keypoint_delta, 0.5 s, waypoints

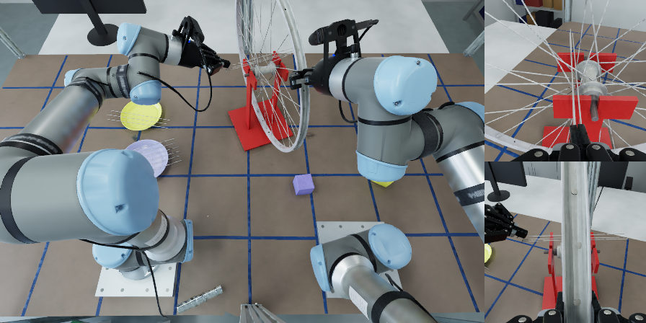R 142 451 472, -26 64 72, 94 0 34, 24. L -54 583 655, 78 54 30, 36 0 -93, 4. Camera 942, 0 89 46, 100 0 0

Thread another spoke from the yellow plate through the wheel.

R500500500522500508477500491 L509503503497501504501501495
